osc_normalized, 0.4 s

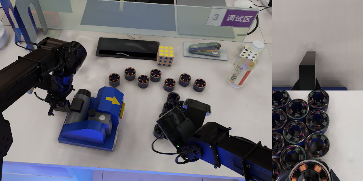R 302 -184 79, 56 -22 -80, -39 -92 -2, 43. L 419 211 61, 6 31 -95, 98 -19 0, 14. Camera 3 -2 715, 58 -5 -82, -3 -100 4

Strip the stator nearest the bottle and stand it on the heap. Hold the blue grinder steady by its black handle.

[-0.003, 0.007, -0.003, 0.004, 0.000, 0.007, 0.36, 0.000, 0.000, 0.000, 0.000, 0.000, 0.000, 1.00]
